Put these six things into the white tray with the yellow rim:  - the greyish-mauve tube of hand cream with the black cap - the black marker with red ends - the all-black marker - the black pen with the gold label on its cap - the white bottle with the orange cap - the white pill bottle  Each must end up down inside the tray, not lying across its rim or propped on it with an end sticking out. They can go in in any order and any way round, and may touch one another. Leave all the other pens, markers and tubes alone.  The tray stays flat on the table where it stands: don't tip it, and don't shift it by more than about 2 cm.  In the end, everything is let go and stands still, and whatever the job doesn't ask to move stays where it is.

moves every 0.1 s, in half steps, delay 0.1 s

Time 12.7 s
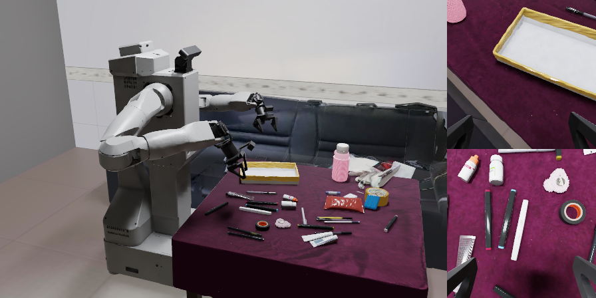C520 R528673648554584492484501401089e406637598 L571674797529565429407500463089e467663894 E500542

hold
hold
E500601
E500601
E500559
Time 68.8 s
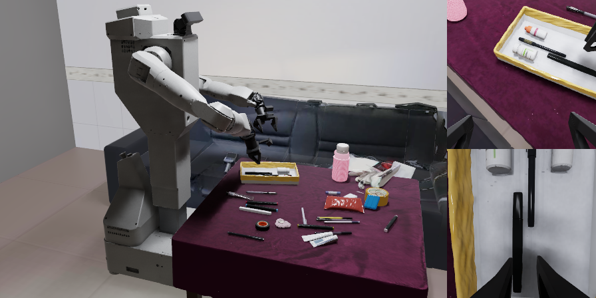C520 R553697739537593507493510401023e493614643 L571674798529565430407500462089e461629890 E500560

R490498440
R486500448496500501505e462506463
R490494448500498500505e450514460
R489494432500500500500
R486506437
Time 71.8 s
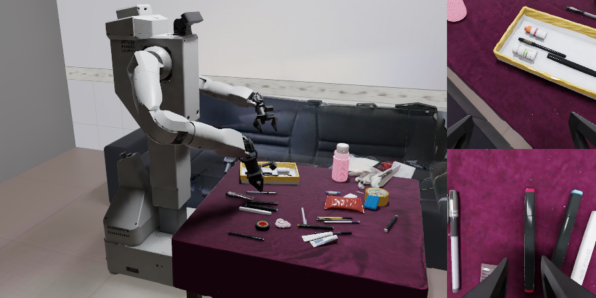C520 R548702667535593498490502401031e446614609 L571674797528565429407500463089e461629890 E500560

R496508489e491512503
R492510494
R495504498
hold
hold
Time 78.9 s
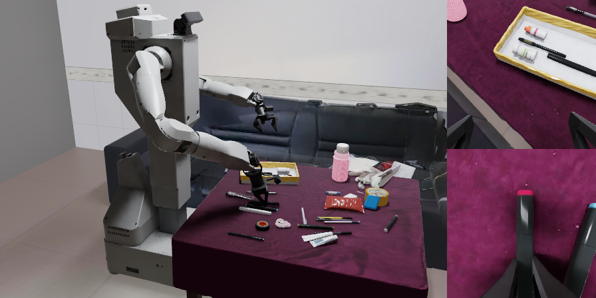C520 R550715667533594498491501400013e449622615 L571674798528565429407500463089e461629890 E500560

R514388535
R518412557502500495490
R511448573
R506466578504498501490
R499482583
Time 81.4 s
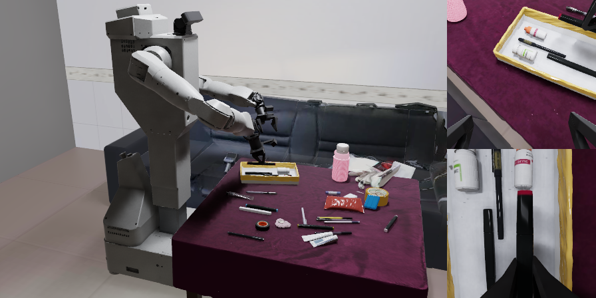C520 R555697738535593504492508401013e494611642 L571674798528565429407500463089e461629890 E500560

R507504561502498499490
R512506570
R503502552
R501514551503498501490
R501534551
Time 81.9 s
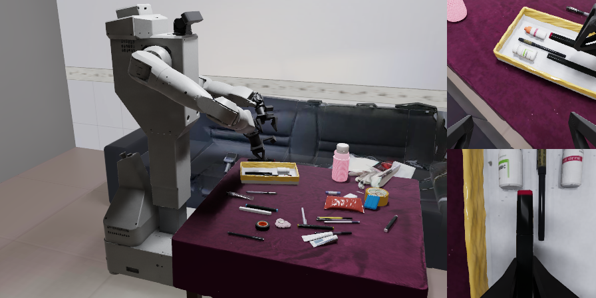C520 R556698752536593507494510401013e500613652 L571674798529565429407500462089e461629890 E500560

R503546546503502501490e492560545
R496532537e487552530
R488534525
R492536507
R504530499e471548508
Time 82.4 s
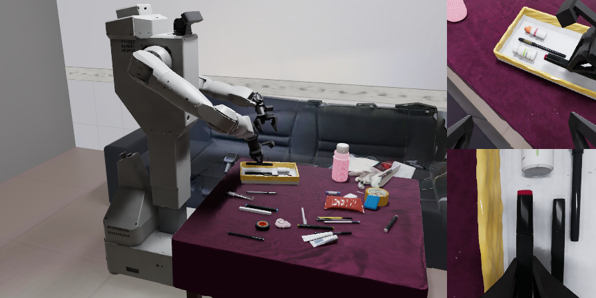C520 R555709758534594508492511401013e498622659 L571674798529565429407500462089e461629890 E500560

R504522501e467554507
R496526499
R484532497
R495520498e482528504
R502512499e479530505
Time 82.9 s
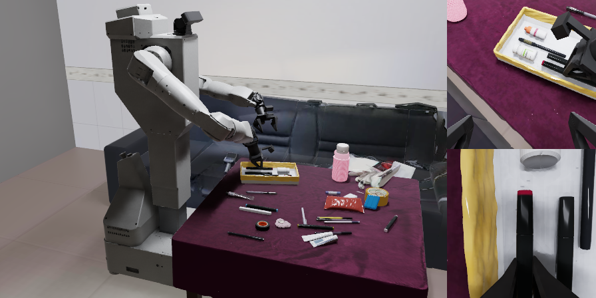C520 R556715758535593508493511401013e493630661 L571674798529565429407500462089e461629890 E500560

R504510501
R496518495
R495512498498500501514
R500500500500500500511e492512501
R504494499500500500509e494510500
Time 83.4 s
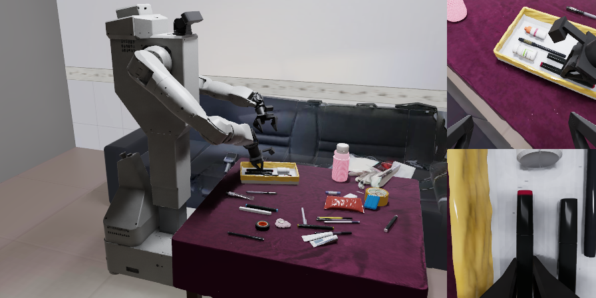C520 R557717758536593508492511401022e491633662 L571674798529565429407500462089e461629890 E500560

hold
R499500496
R501498496
R501498496
hold
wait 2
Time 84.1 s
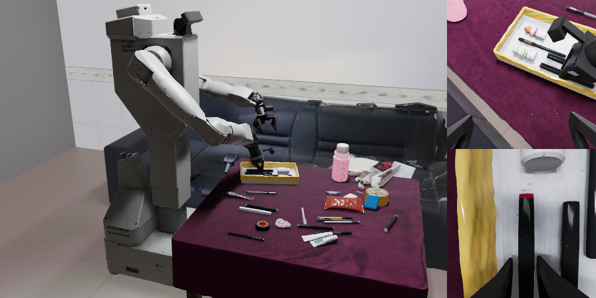C520 R557716758535593508492511401022e491633661 L571674798529565429407500462089e461629890 E500560

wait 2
R501462502
R500428500
R496398476499500496500e572368456
R499374454497502492500e560356435
R480400431496504495507e519382426
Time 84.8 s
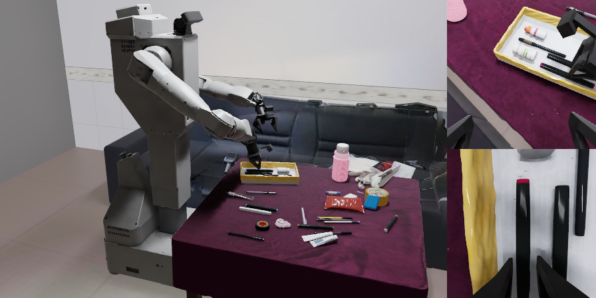C520 R554706757535593508492511401022e495622656 L571674798529565429407500462089e461628889 E500560

R462432414495506498507e481412422
R461458412494506500500 L500494500
R459482425494506502505 L503484501
R450490435495506504500 L504480501
R448488442 L505480502
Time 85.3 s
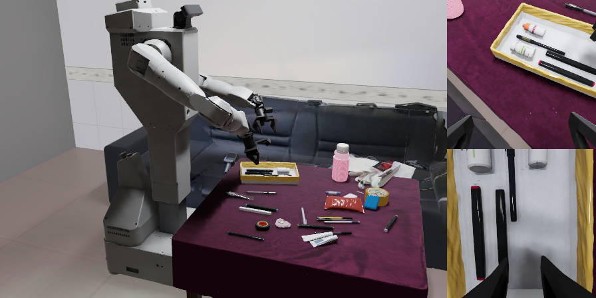C520 R546698737536593503488508401032e490608641 L570676798528565429407500463089e460623888 E500560

R451488439496504501500e445482445 L504482501e502480495
R456492435 L502490499
R457496430496506501500e442484448 L499492498e501484497
R453496432497506503508 L499492498
R456496435496506501508 L499494498
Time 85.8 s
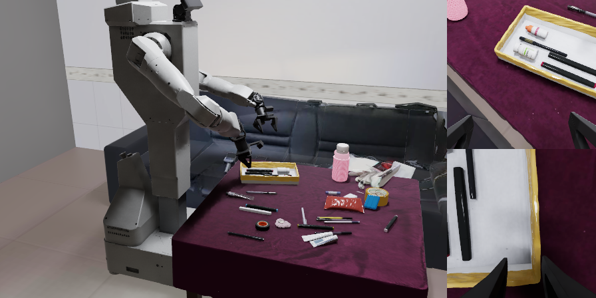C520 R536697722535593501486506401035e477604630 L571674798529565430407500462089e460619886 E500560

R456498435496504501505 L500496500
R456500435496504501505
R455500433496504501500 L500496500
R455500433496504501500 L500496500
R455502433496504501505 L500496500
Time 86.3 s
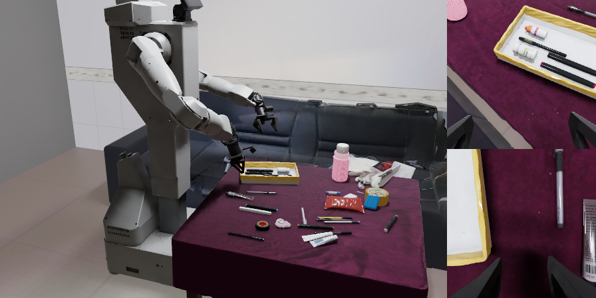C520 R527697706535594497483503402043e463603620 L571674798529565430407500462089e460619886 E500560

R459502436
R464504445498504501500e418510471
R473502459e424520482
R474514469e433526491
R472524474
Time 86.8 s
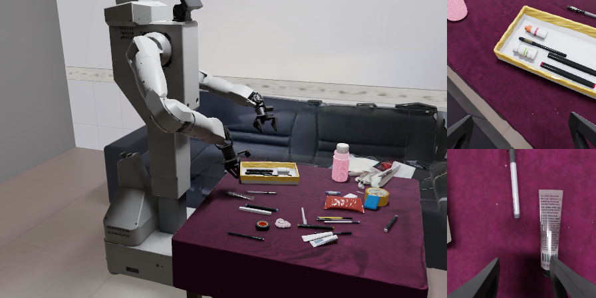C520 R521697692536593493480501402046e448604613 L571674798529565430407500462089e461618886 E500560

R476524481501502504500
R490514482e461522503
R499506485e456528507
R494508489499502498500e456528509
R475522488
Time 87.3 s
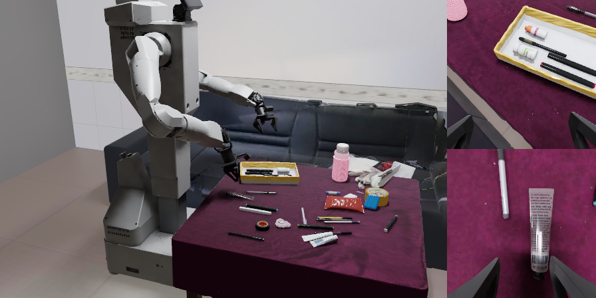C520 R521699689537593494480501402046e440608613 L571674798529565430407500462089e461618886 E500560

R473522490
R492510488
R503500490e479512505
R505498496e481514507
R494502502
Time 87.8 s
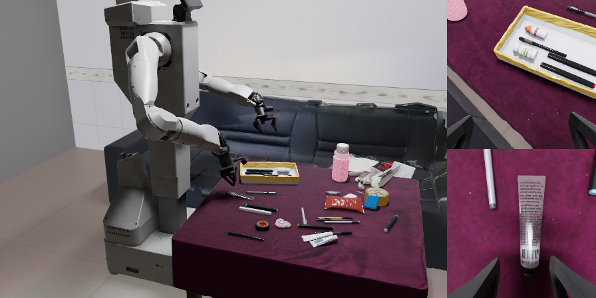C520 R520701686537592493479501402046e435610613 L571674798529565430407500462089e461618886 E500560

R483510506
R492504503
hold
hold
R501496502
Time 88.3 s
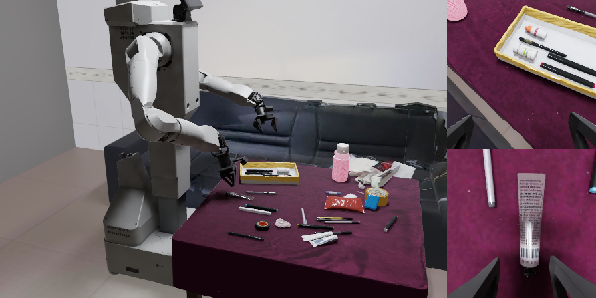C520 R517703687535593493480501402046e434611614 L571674798529565430407500462089e461618886 E500560

R501496502
R501496502
R501496502
R501496502
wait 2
R500514489499504503500
R499530479499508503500
R504542482
R506542494
R508526506e493522515
R506520506e491522516
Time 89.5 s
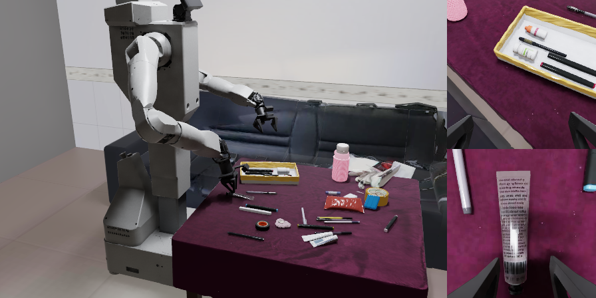C520 R519711683534594491475499403046e434613615 L571674798529565430407500462089e461618886 E500560

R497524503
R492528503
R499520503
R501516504
R501514504
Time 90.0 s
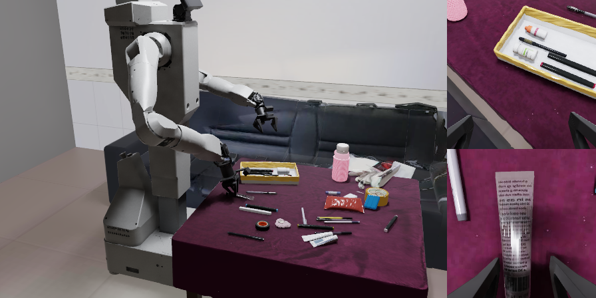C520 R520715683534594491475500403046e434617618 L571674798529565430407500462089e461618886 E500560

R501516502
R501514502
R499508503500498500495e492508507
R499504503500498500495e491506505
R493504505502500499492
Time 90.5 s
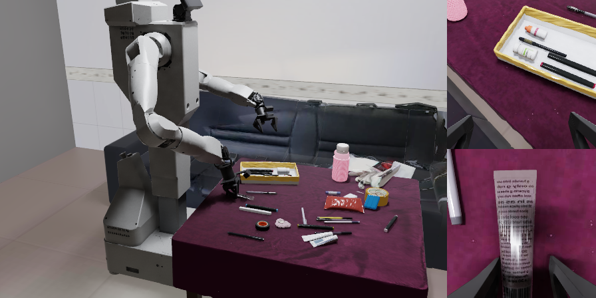C520 R520718683534594491476500403042e434618619 L571674798529565430407500462089e461618886 E500560

R497502503500500500492
R498500501500498500492
R498500501500498500492
R500498500500500500492
R500498500500500500492
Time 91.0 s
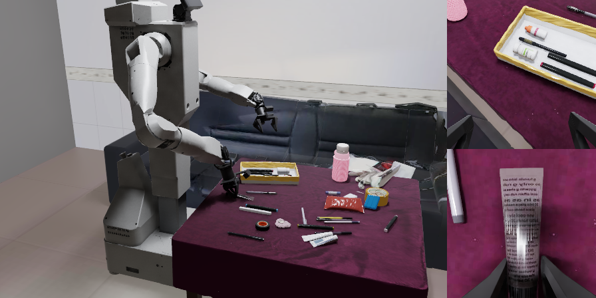C520 R520718683534594492476500403027e433618619 L571674798529565430407500462089e461618886 E500560

R500498500500500500492
R500500500500500500495
R501500502500500500495
R498500501500500500506
hold
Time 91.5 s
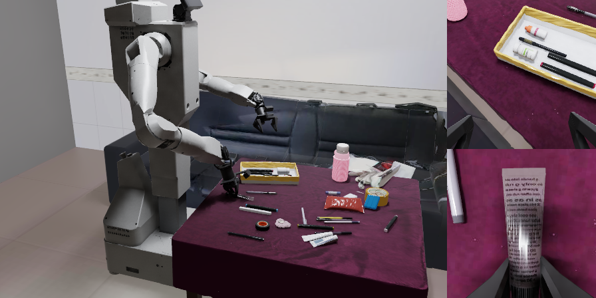C520 R520718683534594492476500403026e433618618 L571674798529565430407500462089e461618886 E500560

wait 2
R498466501
R500432500
R512404523502496499500
R531394529501494496500
R544420548504494494500
R546448565507492495500
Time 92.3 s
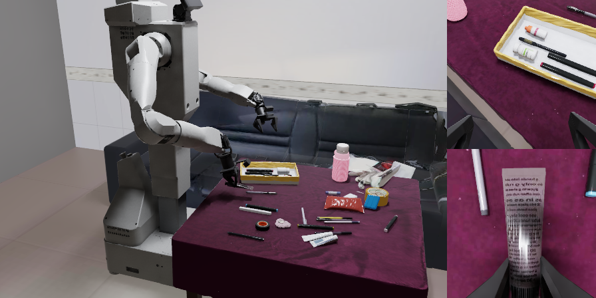C520 R521701688533594493478501402026e437613616 L571674798529565430407500462089e461618886 E500560

R545464567503494497500e613452503
R553466568503494497500e615458513
R564468573502494495500e612468524
R571470581504492494500e605480535
R570472586504492492500
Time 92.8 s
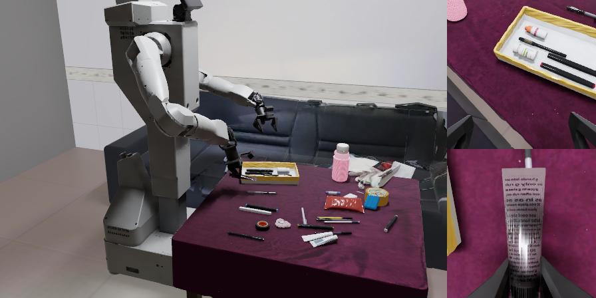C520 R528698703532595498483503402026e455608619 L571674798529565430407500462089e461618886 E500560

R557484580504492494500
R541496570504492499500e549518544
R537506570504494501500e534532548
R533514569504494501500
R532516567504494501500
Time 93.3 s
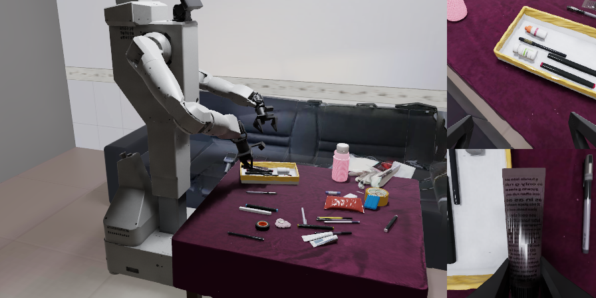C520 R541697719535593502488507401026e470612630 L571674798529565430407500462089e461618886 E500560

R531524570504492499500e512550557
R531536563504494499500e500558559
R519550555504496501500
R497542535501496504500
R498532518
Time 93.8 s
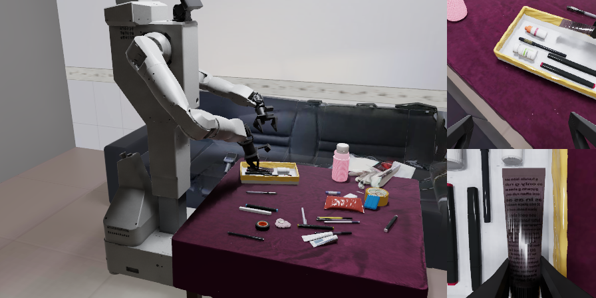C520 R546706733535594506492510401026e472621641 L571674798529565430407500462089e461618886 E500560

R503528508e479530520
R510528499e472534518
R496532499
R481534507
R491522505
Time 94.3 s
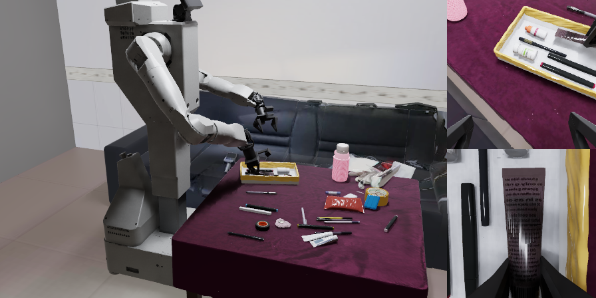C520 R547713733535593506492509401026e470626645 L571674798529565430407500462089e461618886 E500560

R502512506e487516511
R508508504e485516512
R503510503
R494516506
R494510506501498502514
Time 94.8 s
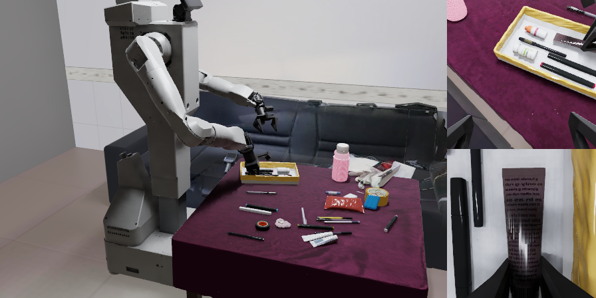C520 R548715733535593506491510401026e468629647 L571674798529565430407500462089e461618886 E500560

R499500504502498499511
R501496504502498499507
R502496499
R503496501
R503496501
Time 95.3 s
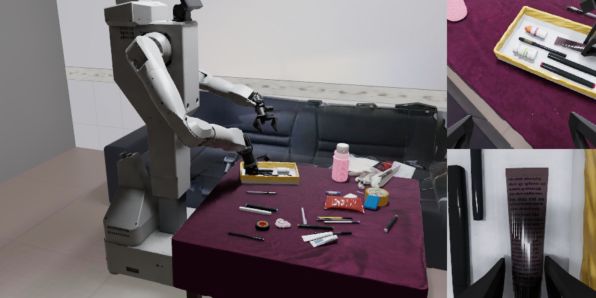C520 R547716734535593508493511401036e468629647 L571674798529565430407500462089e461618886 E500560

R503496501
R503496501
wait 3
R499470498
R499442498
R499412504
R506398498
R507396495e580390451
R513390494e606354450
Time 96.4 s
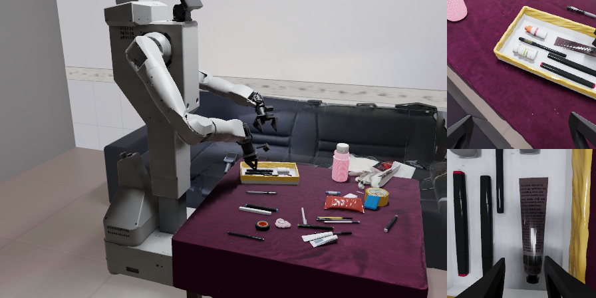C520 R546702735534594509493512401036e470624643 L571674798529565430407500462089e461618886 E500560

R511376490e611334453
R511356488e609316454
R509376488e587344463
R506402487e567376473
R506428487e546408480
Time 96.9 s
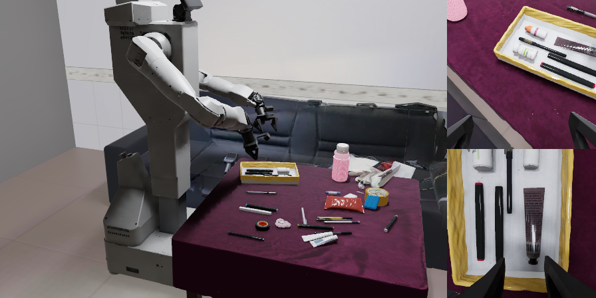C520 R547686735534594508493511401036e484604637 L571674798529565430407500462089e461618886 E500560

R505454490e526442489
R507476495
hold
R491506499
R494504500
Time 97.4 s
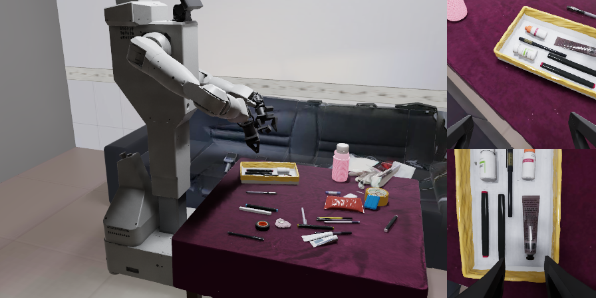C520 R547680733535593508494511401036e488595634 L571674798529565430407500462089e461618886 E500560

hold
hold
hold
hold
hold
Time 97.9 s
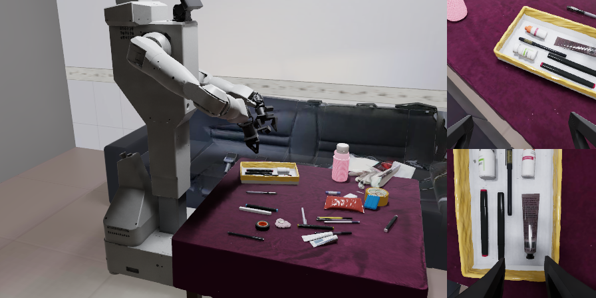C520 R547680733535593508493511401036e488595634 L571674798529565430407500462089e461618886 E500560

hold
hold
hold
hold
hold
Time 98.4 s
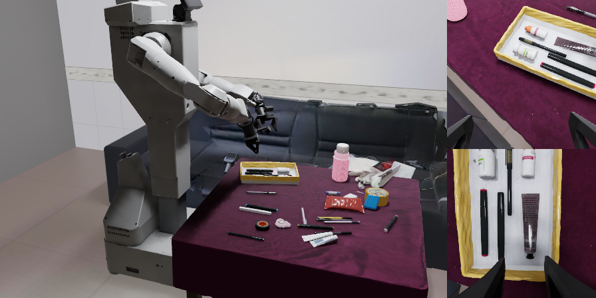C520 R547680733535593508493511401036e488595634 L571674798529565430407500462089e461618886 E500560

hold
hold
hold
hold
hold
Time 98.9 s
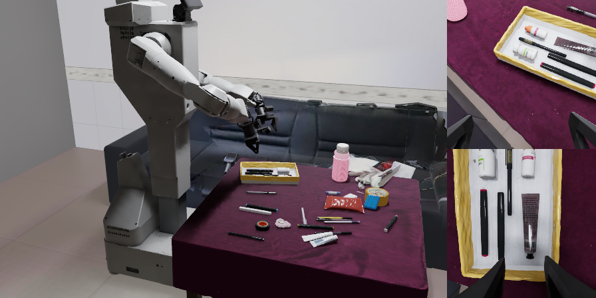C520 R547680733535593508493511401036e488595634 L571674798529565430407500462089e461618886 E500560

done
